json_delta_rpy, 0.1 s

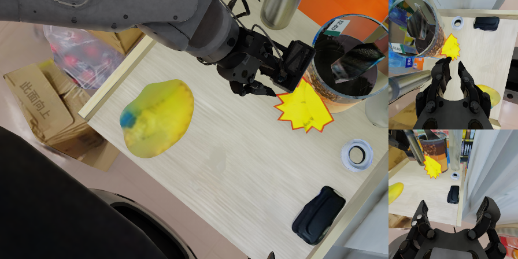R 252 -244 143, 96 14 -26, 15 -99 2, 121. L 452 -11 175, 20 -65 -73, -98 -16 -12, 14. Camera 210 -40 1023, 12 10 -99, 63 -78 0

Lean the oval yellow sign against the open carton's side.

{"left": {"position": {"x": -0.8, "y": 0.8, "z": -1.1}, "rotation": {"roll": 0.2, "pitch": -0.1, "yaw": -0.2}}}
